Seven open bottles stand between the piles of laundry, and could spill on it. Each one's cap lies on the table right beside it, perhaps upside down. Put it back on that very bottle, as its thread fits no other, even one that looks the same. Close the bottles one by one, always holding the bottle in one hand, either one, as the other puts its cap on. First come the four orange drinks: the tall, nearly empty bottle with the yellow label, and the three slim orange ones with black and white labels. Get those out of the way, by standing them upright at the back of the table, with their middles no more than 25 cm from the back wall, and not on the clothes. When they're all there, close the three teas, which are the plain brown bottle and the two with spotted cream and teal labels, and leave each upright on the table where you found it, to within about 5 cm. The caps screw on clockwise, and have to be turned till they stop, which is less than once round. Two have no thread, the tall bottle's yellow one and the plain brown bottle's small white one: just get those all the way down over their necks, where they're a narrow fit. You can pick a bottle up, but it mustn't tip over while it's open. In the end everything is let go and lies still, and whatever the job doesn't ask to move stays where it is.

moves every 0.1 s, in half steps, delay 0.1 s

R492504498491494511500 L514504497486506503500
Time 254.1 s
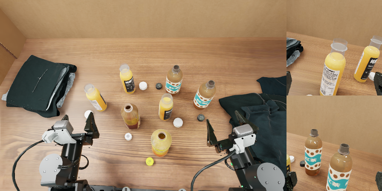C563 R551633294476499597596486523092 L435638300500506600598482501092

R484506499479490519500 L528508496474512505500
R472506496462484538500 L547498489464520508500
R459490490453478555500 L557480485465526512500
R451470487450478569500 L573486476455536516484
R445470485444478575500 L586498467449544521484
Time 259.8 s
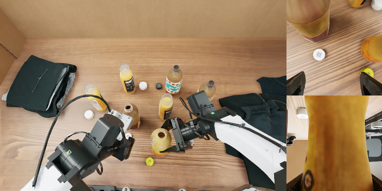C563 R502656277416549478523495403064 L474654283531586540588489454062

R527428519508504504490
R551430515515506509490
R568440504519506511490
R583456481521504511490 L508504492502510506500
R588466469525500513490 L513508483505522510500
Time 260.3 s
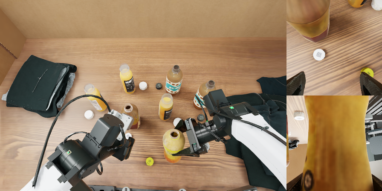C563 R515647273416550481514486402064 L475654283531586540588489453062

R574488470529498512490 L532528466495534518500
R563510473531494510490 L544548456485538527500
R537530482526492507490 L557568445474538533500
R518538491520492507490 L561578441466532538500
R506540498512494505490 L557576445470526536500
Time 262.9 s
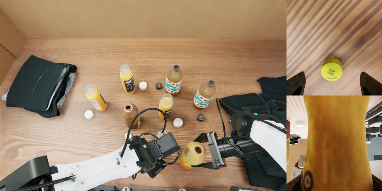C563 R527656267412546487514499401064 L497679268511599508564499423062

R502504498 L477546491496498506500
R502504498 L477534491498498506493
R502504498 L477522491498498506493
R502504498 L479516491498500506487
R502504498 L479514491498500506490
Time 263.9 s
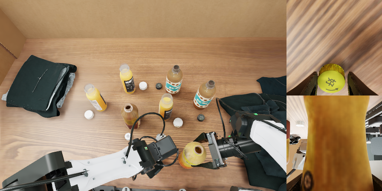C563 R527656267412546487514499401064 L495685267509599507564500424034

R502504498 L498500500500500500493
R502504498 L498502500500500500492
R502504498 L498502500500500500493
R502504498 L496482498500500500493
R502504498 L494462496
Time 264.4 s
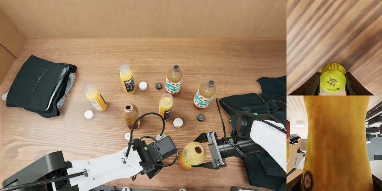C563 R527656267412546487514499401064 L495685267508599507564500424030

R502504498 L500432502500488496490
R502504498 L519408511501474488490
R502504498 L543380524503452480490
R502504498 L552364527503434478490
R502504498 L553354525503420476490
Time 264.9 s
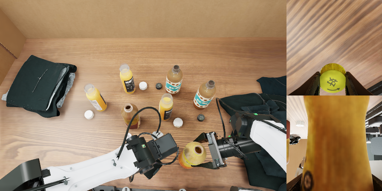C563 R527656267412546487514499401064 L493670266505600505576500435029

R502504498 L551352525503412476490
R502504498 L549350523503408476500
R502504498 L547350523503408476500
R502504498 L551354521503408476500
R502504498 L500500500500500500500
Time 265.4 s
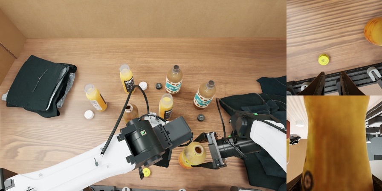C563 R527656267412546487514499401064 L500641269511599509598491484019

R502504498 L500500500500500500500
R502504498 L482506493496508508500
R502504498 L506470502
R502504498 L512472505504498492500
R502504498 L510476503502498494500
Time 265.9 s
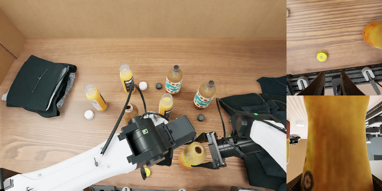C563 R527656267412546487514499401064 L499644269508599508598494483019

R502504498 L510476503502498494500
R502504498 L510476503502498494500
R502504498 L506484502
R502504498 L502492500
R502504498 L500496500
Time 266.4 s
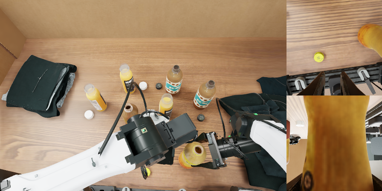C563 R527656267412546487514499401064 L501642269510599509598491484019

R502504498 L502496500
R502504498 L496516494500498498500
R502504498 L489536489498494500500
R502504498 L471576478494488500524
R502504498 L458604470490482503524
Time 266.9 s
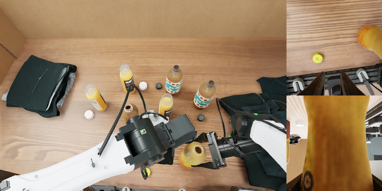C563 R527656267412546487514499401064 L501644269512599510598490486026

R502504498 L452618461492482506530
R502504498 L454618456494482506519
R502504498 L462598456501486510508
R502504498 L468576458505490514500
R502504498 L476556467509494514500
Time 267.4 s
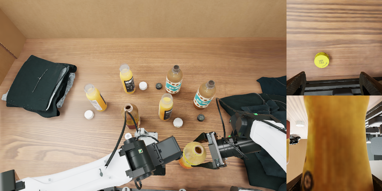C563 R527656267412546487514499401064 L495666261509599508599491495061

R502504498 L479552475511494513500
R502504498 L477540487509494514500
R502504498 L476532495507494512500
R502504498 L478522503505496510500
R502504498 L478522503505498510500
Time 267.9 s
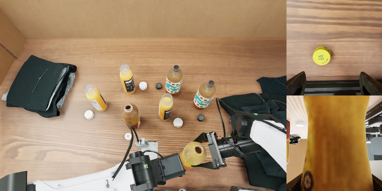C563 R527656267412546487514499401064 L494670257506599512600494497061

R502504498 L480520501502500508500
R502504498 L480520501502500508500
R502504498 L484516501502500508500
R502504498 L492510500
R502504498 L496506500
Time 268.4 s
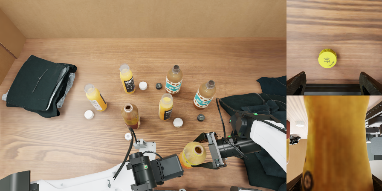C563 R527656267412546487514499401064 L492672257503599513600497497061

R502504498
R502504498
R502504498
R502504498
R502504498 L502514500
R502504498 L502528500
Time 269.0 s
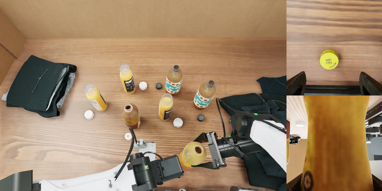C563 R527656267412546487514499401064 L492673258503599514600497497061

R502504498 L498540500
R502504498 L496544500
R502504498 L498538502
R502504498 L496534502
R502504498 L496520502498500502494
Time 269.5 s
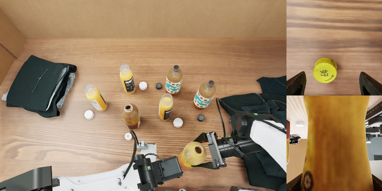C563 R527656267412546487514499401064 L493681258503599514600497497061

R502504498 L496508502498500502494
R502504498 L498502502498502502488
R502504498 L500500500498502500490
R502504498 L500500500498502500487
R502504498 L500498500498502500491
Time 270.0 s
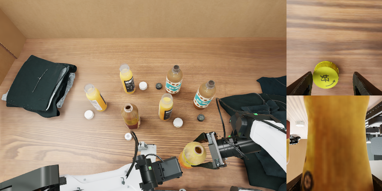C563 R527656267412546487514499401064 L492683258502599513600498497042

R502504498 L500500500498502500490
R502504498 L502500500498502500493
R502504498 L502500500498500500489
R502504498 L502498500498500500492
R502504498 L502498500500500500494
